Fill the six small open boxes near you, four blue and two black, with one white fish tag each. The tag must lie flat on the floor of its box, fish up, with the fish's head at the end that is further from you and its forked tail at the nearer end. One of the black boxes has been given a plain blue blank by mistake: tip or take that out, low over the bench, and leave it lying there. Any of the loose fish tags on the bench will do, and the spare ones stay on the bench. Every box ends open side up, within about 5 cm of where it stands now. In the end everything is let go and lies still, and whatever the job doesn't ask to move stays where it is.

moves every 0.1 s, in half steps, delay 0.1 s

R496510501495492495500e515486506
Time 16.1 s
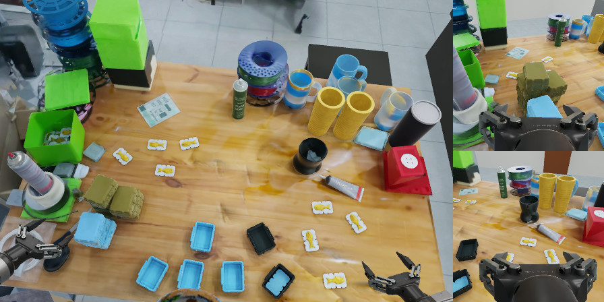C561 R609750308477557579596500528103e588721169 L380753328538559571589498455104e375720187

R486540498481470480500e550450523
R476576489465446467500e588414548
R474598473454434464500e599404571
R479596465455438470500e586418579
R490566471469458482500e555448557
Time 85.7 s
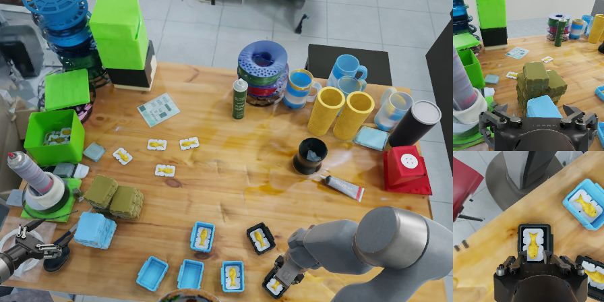C561 R548795298494599489425503566031e574635286 L380753328538559571589498455104e375720187

R500496498
hold
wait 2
R534472582517502490500e497482478
R593396729546506471500e491454437
R572410696541504478500e493464449
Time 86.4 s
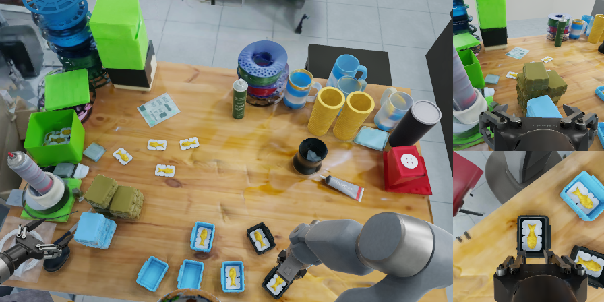C561 R554789309501600497426502567033e574632282 L380753328538559571589498455104e375720187

R552408654534504485500e492472459
R531448572515502492500e495486477
R512470543510500497500
hold
hold
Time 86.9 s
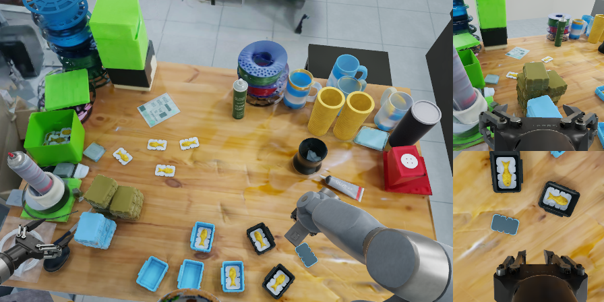C561 R564775336510598517427496569033e572626274 L380753328538559571589498455104e374720188

hold
L501498504e495498505
L500496514500506500500e480492517
L500490528500512502500e461484536
L498486541500516502500e447478554
L502480554500522502500e438472574
L508478568500524502500e430466591
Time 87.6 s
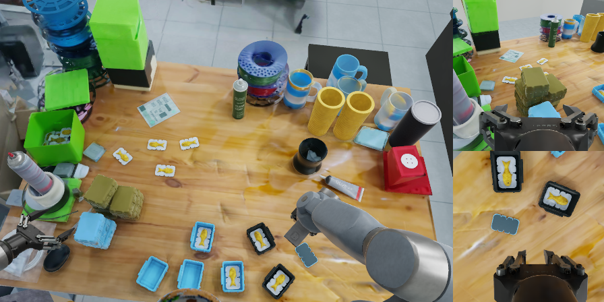C561 R564775336511598517427496568033e572626274 L381750335545559567584499445104e366717197

L515474577500526502500e432462607
L524472583498530500500e437460622
L535468590498532500500e444458633
L546470592500532500500e459460637
L557472591500530500500e473462639
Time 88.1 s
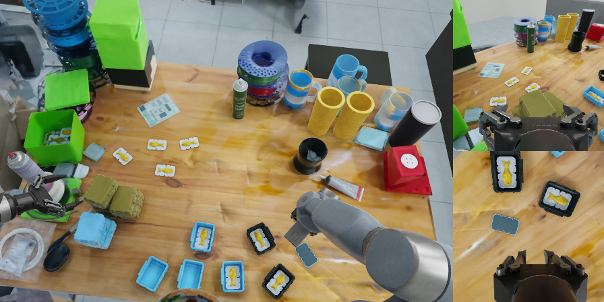C561 R564775336511598517427496568033e572626274 L390743357561560552565499424104e351707227

L565474586500530500500e485466635
L574474576500530500500e499470632
L572478568500526498500e507476618
L569482557500522498500e515482603
L557488544500518498500e516484585
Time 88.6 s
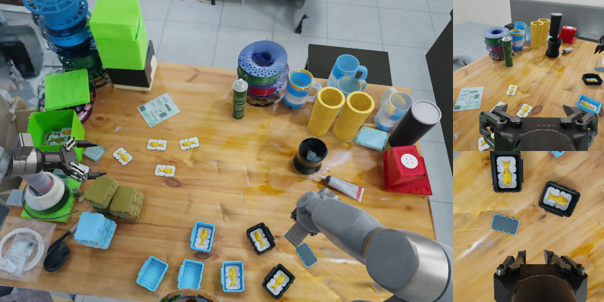C561 R564775336511598517427496568033e572626274 L410736377573559533541499409104e348699260

L545492532500514498500e515490563
L523496521500508500500e509494537
L507498509e504498514
hold
hold
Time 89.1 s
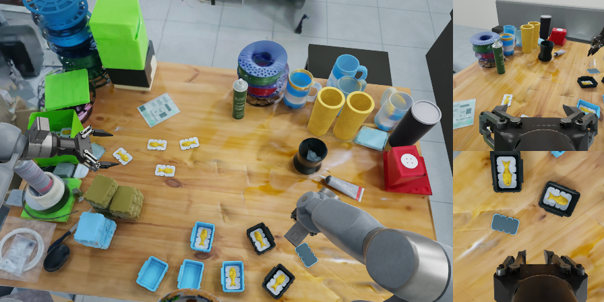C561 R564775336511598517427496568033e572626274 L419734383576559526533499406104e351697273

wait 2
L501506506e503500506
L507520523496500503500e510496527
L517542546491500505500e520494558
L525566565489500508500e534494582
L529586579487498510500e546494598
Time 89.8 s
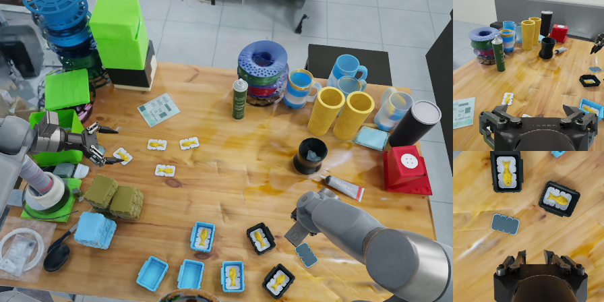C561 R564775336511598517427496568033e572626274 L422740389575562523532497405104e355696282

L537600588486498514500e562498610
L545610591488500518500e579502618
L551616590491502520500e595508616
L555616585491500521500e607514610
L560608580495500523500e615520599
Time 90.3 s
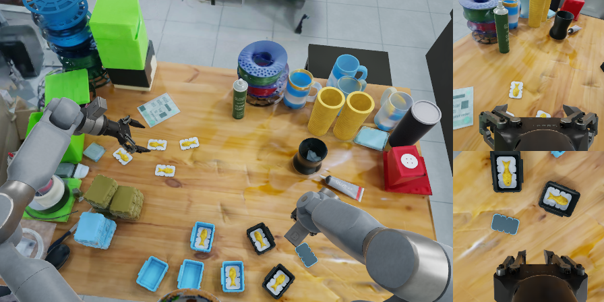C561 R564775336511598517427496568033e572626274 L436766411566574515531491405104e375697310

L563594572499502522500e617522582
L561580562501504522500e617524568
L558564552505504520500e606524551
L548550542506502515500e588520536
L536534529504502512500e568516523
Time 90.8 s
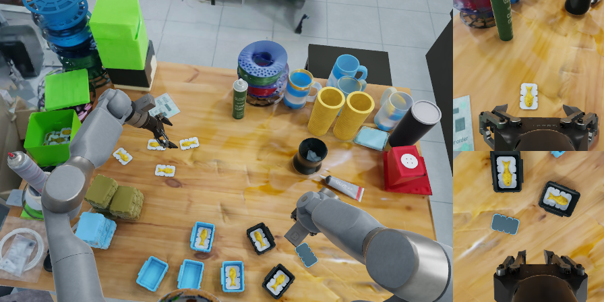C561 R564775336511598517427496568033e572626274 L455787426552585512528497404104e403702329

L519520520503502508500e544512514
L503506510e515504504
L492502503
L494502503
hold
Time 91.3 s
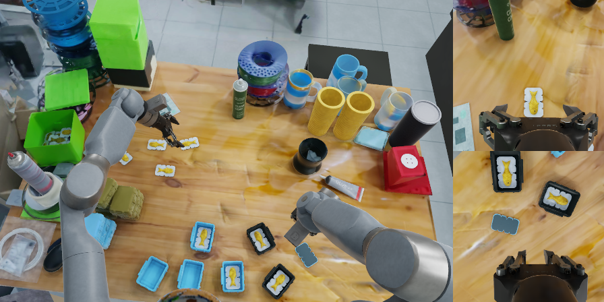C561 R564775336511598517427496568033e572626274 L459790430548587513527500404104e411704332

hold
hold
hold
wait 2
L502510500500500500460
L504520499500500500460
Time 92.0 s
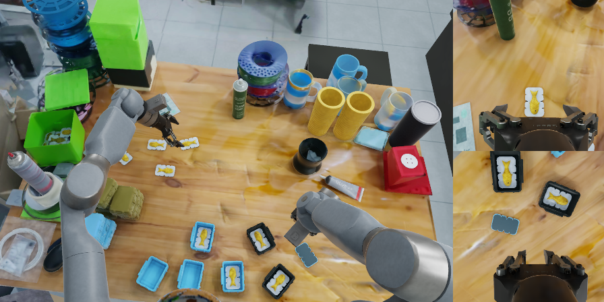C561 R564775336511598517427496568033e572626274 L459791430548587514527500404099e411704332

L506526499500500500460
L506524501500498500460
L507522503500498500471
L507522503500500500484
L507524503500500498495
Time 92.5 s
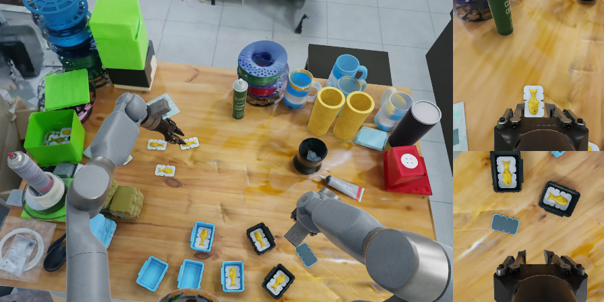C561 R564775336511598517427496568033e572626274 L461797429548587513527500404037e414708332

L504524501
L502524502
L505520503
L504518501
L500514502
